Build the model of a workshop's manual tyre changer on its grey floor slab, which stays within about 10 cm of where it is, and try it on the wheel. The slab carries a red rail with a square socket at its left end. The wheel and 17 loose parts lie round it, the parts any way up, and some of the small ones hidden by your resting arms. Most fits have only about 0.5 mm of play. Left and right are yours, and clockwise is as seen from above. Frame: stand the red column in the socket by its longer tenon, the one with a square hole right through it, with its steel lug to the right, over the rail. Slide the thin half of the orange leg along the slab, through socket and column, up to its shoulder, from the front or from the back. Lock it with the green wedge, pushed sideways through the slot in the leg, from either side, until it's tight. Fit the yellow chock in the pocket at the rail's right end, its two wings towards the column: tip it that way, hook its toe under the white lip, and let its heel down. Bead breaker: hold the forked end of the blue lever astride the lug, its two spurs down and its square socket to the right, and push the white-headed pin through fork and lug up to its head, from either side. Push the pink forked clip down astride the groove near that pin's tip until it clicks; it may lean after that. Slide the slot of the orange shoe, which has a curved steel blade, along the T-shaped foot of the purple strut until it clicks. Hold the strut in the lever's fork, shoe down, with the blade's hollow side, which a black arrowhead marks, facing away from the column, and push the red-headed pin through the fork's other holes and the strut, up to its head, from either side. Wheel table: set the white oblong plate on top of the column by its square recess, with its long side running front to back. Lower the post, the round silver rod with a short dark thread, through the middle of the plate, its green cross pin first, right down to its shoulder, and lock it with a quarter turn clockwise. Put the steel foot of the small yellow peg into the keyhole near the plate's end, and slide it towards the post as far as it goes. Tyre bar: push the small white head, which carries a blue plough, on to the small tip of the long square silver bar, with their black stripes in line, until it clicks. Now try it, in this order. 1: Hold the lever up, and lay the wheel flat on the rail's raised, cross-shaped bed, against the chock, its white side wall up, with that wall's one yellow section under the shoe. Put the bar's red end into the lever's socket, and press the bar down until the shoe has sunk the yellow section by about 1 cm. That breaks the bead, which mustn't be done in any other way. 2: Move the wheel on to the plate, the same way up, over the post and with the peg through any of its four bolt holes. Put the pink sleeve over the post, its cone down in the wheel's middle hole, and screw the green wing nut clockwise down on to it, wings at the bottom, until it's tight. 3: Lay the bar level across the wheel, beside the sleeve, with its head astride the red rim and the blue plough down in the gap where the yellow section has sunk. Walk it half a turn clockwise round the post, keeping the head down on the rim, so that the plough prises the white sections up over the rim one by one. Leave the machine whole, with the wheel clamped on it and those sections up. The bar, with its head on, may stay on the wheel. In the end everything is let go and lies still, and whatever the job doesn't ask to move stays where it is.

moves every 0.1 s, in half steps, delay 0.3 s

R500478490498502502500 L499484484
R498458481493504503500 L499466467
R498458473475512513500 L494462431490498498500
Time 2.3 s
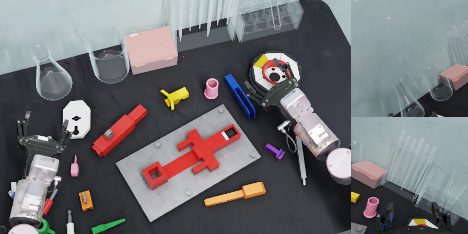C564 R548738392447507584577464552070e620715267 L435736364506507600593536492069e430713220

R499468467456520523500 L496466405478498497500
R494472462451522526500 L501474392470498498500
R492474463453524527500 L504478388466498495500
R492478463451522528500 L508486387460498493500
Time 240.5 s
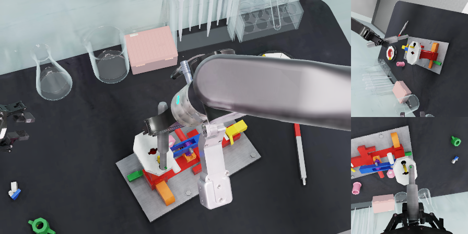C564 R495699341468593517414480453020e592626309 L439693339563566540459573445028e402652234

R493502503501438506490
R493504503500440510490
R490506500499442516490
R494506499502436519490
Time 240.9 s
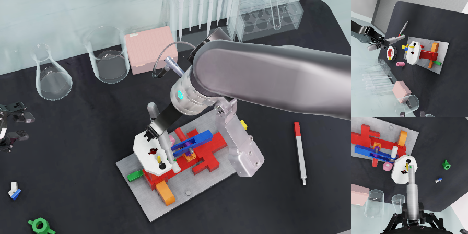C564 R494699341464593505447484417020e591632312 L439693339563566540459573445028e402652234

R498508500503426523490
R502512498506416528490e499486496
R513520497510410531490e500494498
R524524495514408532490
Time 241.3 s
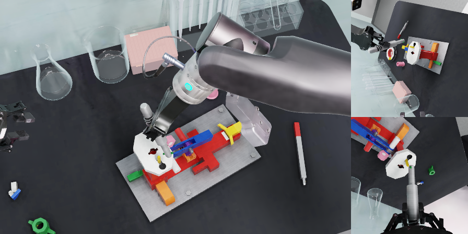C564 R489699341453588494477480405020e592639314 L439693339563566540459573445028e402652234

R525528497516418532490
R514530503513438534490
R501536504507466524490
R497542503503484515490
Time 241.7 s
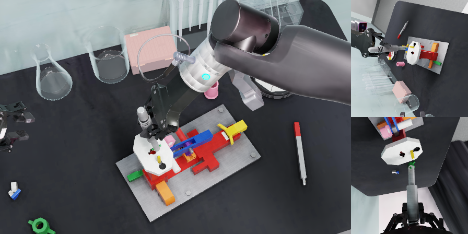C564 R490701341442576471536491407020e592641314 L439693339563566540459573445028e402652234

R498526500501492506490
R500510500
hold
hold
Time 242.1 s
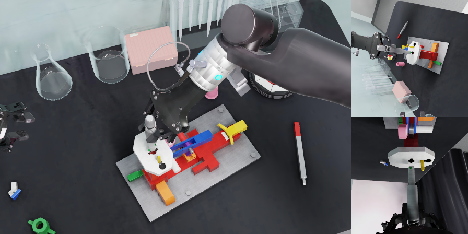C564 R489707341439570463552500414020e591647316 L439693339563566540459573445028e402652234

hold
R502502502500508500490
R502502502500516500490
R504498501498518500490
R502496500500518500490
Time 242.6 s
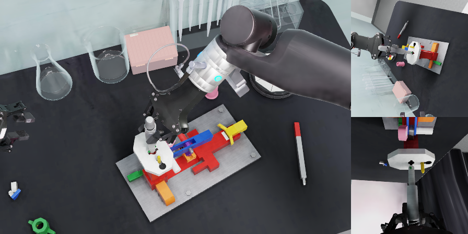C564 R489708341438570464550500414020e591647316 L439693339563566540459573445028e402652234

R502496502500520500490
R502496500500518502490
R502500500500510502490
R502504498
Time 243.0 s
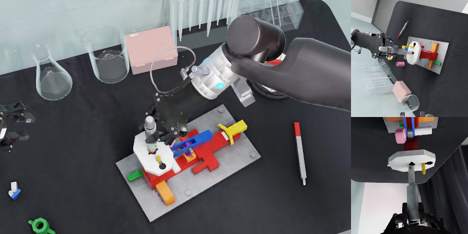C564 R489708342434570473537500407020e596647315 L439693339563566540459573445028e402652234

R502504500
R502506500
R502506500
R500506500
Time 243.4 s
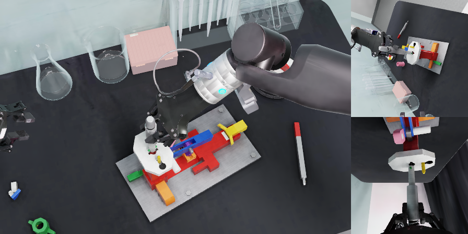C564 R489708342433570476533500406020e599647314 L439693339563566540459573445028e402652234

R502506500
R502506500
R502506500
R502506500
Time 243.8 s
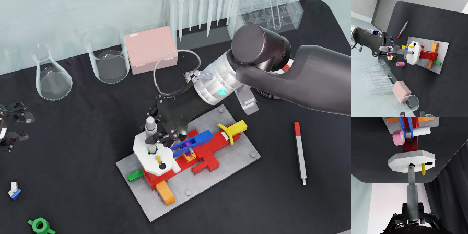C564 R489709342432570476533500406020e599647314 L439693339563566540459573445028e402652234

R502506500
R502504500
R502504500
R502506500
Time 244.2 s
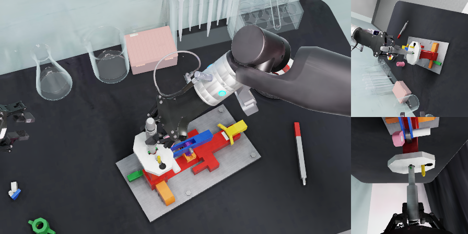C564 R489709342432570476533500406020e599648314 L439693339563566540459573445028e402652234

R500506500
R500506500
R500506500
R500506500
R500506500
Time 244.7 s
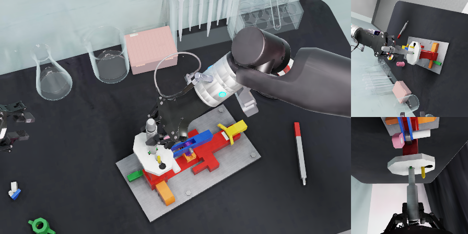C564 R489710342432570476533500406020e599648315 L439693339563566540459573445028e402652234

R500506500
R500506500
R500506500
R500506500
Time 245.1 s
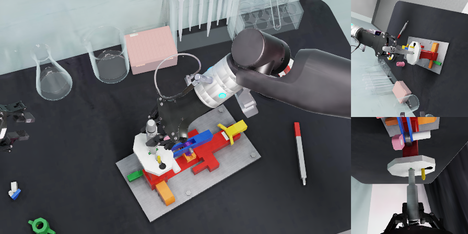C564 R489711342432570476533500406020e599648315 L439693339563566540459573445028e402652234

R500506500
R500504500
R500504500
R500504502
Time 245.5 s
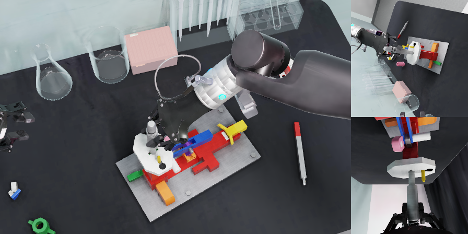C564 R489712342432570476533500406020e599649315 L439693339563566540459573445028e402652234

hold
R498504500
R498504500
R500506500
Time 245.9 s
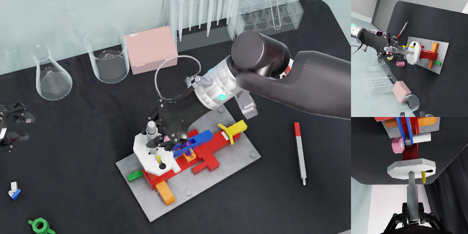C564 R489713342432570476533500406020e599649315 L439693339563566540459573445028e402652234

R500506500
R500506500
R500504500
R500508500
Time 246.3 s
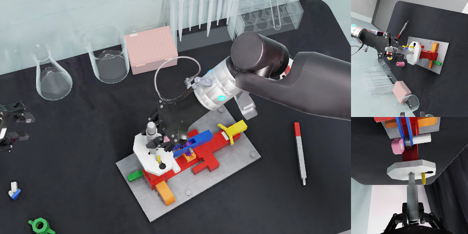C564 R489713342432570476533500406020e599649315 L439693339563566540459573445028e402652234

R500512500
R500514500
R500514500
R500514500
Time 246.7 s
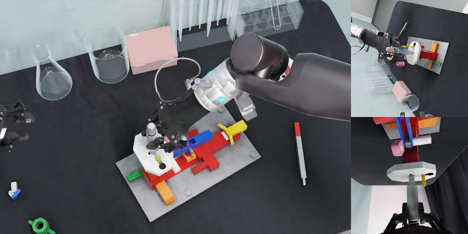C564 R489715342432570476533500406020e599650315 L439693339563566540459573445028e402652234

R498514500
R498512500
R500512500
R500508502
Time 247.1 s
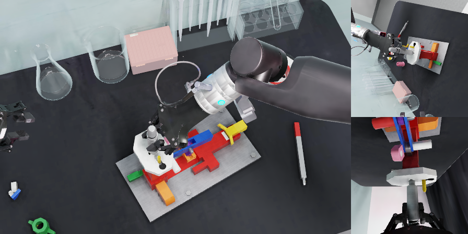C564 R489717342432570476533500406020e599651315 L439693339563566540459573445028e402652234

R500506500
R500504500
R500506500
R500506500
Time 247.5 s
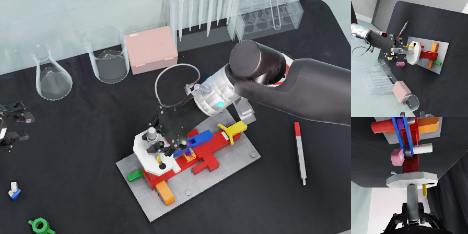C564 R489719342432570476533500406020e598652315 L439693339563566540459573445028e402652234

R500504500
R500504500
R500504500
hold
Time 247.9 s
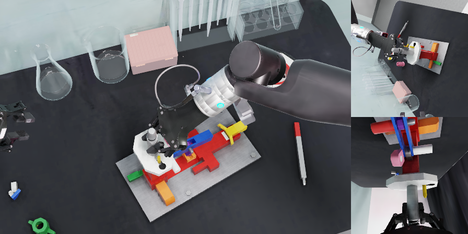C564 R489719342432570476533500406020e598652315 L439693339563566540459573445028e402652234

R500500500
hold
hold
hold
R500500500500500500514
R500500500500500500508
R500500500500500500505
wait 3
R506494501
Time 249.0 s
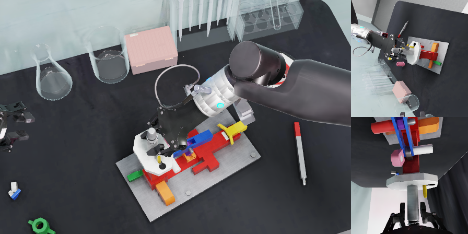C564 R489719342432570476533500406027e598652315 L439693339563566540459573445028e402652234

R511488504
R523476509
R530468513
R526452514502498500500
R518438510502494500500
R510424508508472502500
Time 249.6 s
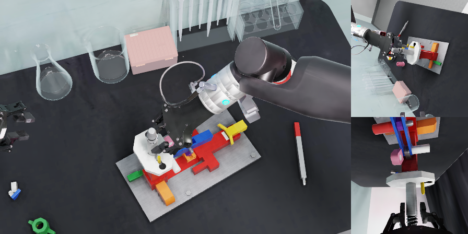C564 R493716342432570476533500406027e600650315 L439693339563566540459573445028e402652234

R508420510516450501500
R497440514522448494500
R493462513525454487500
R488518508516496475500
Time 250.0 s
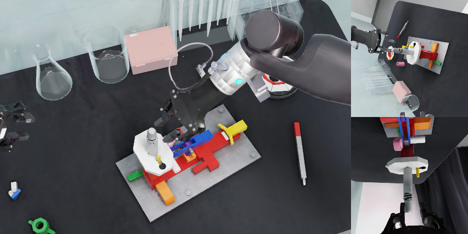C564 R497703343439571465553504415027e597644314 L439693339563566540459573445028e402652234

R490564510510538465500
R495576493503530476500e487482495
R489562485501512488500e480496500
R495534493499504494500
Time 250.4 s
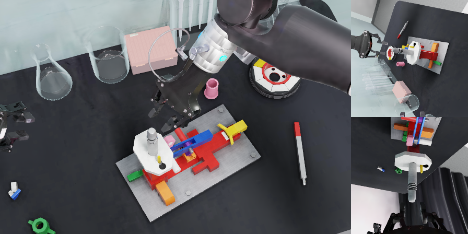C564 R495706346453584471556503417027e585638314 L439693339563566540459573445028e402652234

R497510495
hold
hold
hold
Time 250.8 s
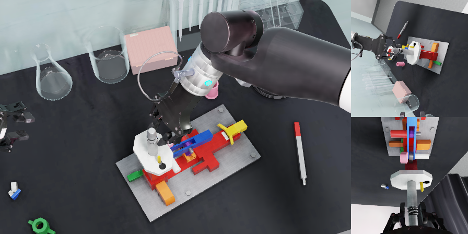C564 R494713344457586474552500415027e583637314 L439693339563566540459573445028e402652234

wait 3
R495510495
R491518492
R490520490
R491516492
R493514494
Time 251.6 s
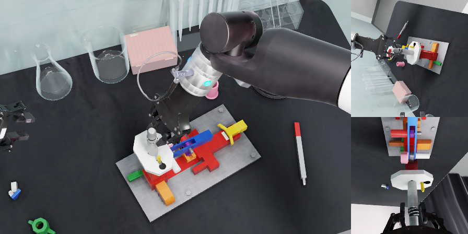C564 R493715343456586474552500415027e583637314 L439693339563566540459573445028e402652234

R495514497
R495514497
R495514497
R497510497
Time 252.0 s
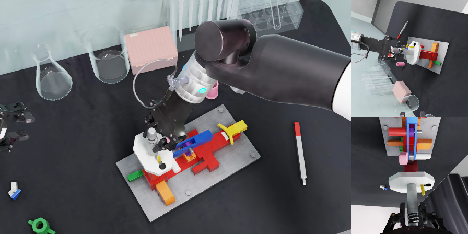C564 R491718342456586473552500415027e581639314 L439693339563566540459573445028e402652234

R498504498500500500474
R500502500500500500474
R500502500500500500482
R500502500500500500482e497490497
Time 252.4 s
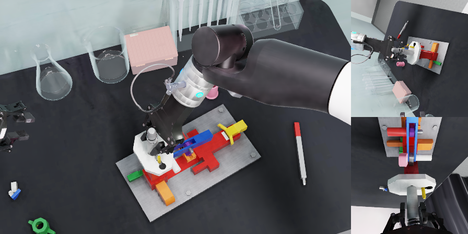C564 R490720342456586473552500415020e581640315 L439693339563566540459573445028e402652234

R500502500500500500482e497490497
hold
hold
hold
